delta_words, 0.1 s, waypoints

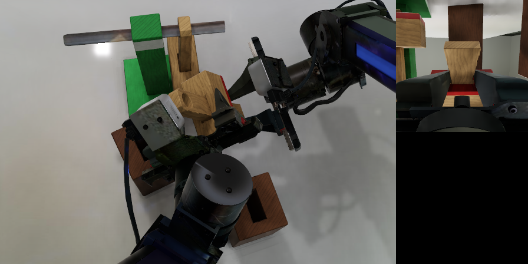R 38 672 229, -92 27 -30, 31 -1 -95, 31. L 1 607 216, -1 41 91, -80 54 -26, 61. Camera 802, 0 96 29, 100 0 0

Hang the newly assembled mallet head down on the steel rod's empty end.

R near 1 tipaway 0 close 31 L left 5 up 3 tipaway 3 ccw 2 tipleft 1 close 57
